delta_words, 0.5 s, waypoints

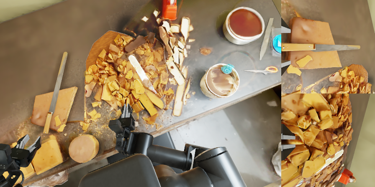R -69 963 84, 4 42 91, 94 -32 11, 9. L -483 861 -68, 10 71 70, 99 0 -14, 50. Camera 1017, 0 99 16, 100 0 0

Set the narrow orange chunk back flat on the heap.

R down 4 near 2 tipnear 1 open 11 L right 0 tipaway 0 open 1
